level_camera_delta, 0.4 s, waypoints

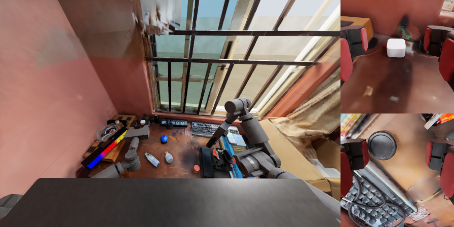R 374 752 449, -4 100 8, -75 2 -66, 106. L -291 714 648, -14 37 92, 99 4 14, 106. Base. Head 0 43. Camera 795, 0 68 73, 100 0 0

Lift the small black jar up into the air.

R502506501500500500499 B500500500 E500500
